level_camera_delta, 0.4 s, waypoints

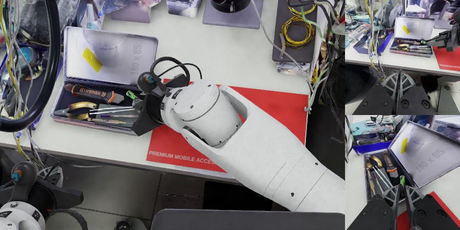R -162 831 451, -59 64 49, 63 0 77, 9. L -297 781 289, 4 64 76, 100 0 -5, 0. Camera 856, -9 89 44, 99 10 0

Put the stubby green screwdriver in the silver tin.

R499500499500500500515 L500500500500500500500
